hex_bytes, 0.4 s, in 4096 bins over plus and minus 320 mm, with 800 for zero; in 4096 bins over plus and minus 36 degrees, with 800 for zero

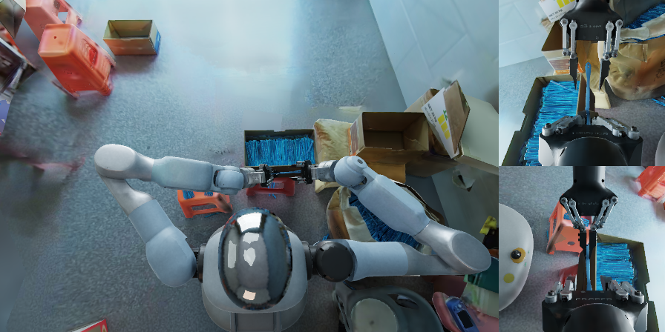R 159 1026 290, -52 82 23, -8 -31 95, 42. L 111 1041 291, 64 71 29, 8 31 -95, 6. Camera 1677, -1 95 30, 100 1 0

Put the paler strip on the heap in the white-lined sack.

80080080080080080097C8008057FF800800800FFF
